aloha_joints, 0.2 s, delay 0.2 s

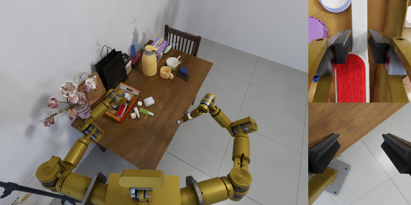R joints -19 53 46 -94 65 109 34, 496 -245 135, 25 18 -95, 42 -91 -6, 64. L joints 12 87 -34 -35 -45 76 -26, 714 220 53, 41 -12 -91, -28 -96 0, 27. Camera -124 -40 1334, 55 1 -83, 3 -100 1
[0.207, 1.519, -0.586, -0.616, -0.782, 1.326, -0.447, 0.30, -0.337, 0.932, 0.806, -1.646, 1.140, 1.903, 0.586, 0.70]

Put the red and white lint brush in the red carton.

[0.231, 1.525, -0.579, -0.590, -0.779, 1.286, -0.437, 0.13, -0.337, 0.932, 0.806, -1.646, 1.140, 1.903, 0.586, 0.71]
